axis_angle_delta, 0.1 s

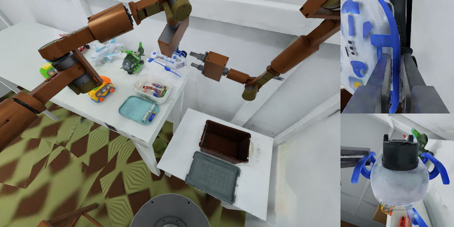R 784 -103 141, 50 87 3, 39 -20 -90, 84. L 799 -20 187, 45 -9 -89, 77 -47 44, 5. Base. Head 0 57. Camera 216 0 552, 54 1 -84, 1 -100 0

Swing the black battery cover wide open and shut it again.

right position: -0.4 0.4 -0.5; rotation: 0.60 -0.14 -0.78 5.1; gripper: 8.4
left position: 1.0 0.1 0.3; rotation: -0.30 0.21 0.93 10.5; gripper: 0.0
base: 0.0 0.0 0.0
head: 0.0 -0.1
